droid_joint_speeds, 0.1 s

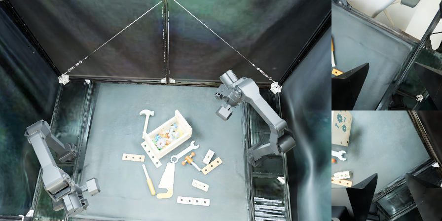R joints -61 82 82 -82 0 -19, 213 -312 192, 12 8 -99, 80 -59 5, 53. L joints -51 82 82 -81 0 9, -218 313 192, -13 -8 -99, -42 91 -2, 84. Camera -302 -70 1373, 38 4 -92, 4 -100 -3

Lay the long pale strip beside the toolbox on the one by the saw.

[0.00, 0.00, 0.00, 0.00, 0.00, 0.00, 0.39, -0.01, 0.02, 0.04, -0.03, -0.01, 0.00, 0.00]
